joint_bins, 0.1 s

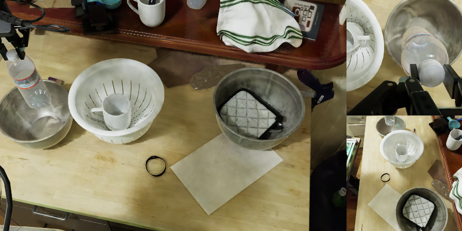R joints 17 -18 16 -123 2 105 8, 383 258 349, 0 -4 -100, -40 92 -4, 34. Camera -53 -310 1025, 51 20 -84, 37 -93 0

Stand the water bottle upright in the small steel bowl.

128 129 129 126 128 130 128 1
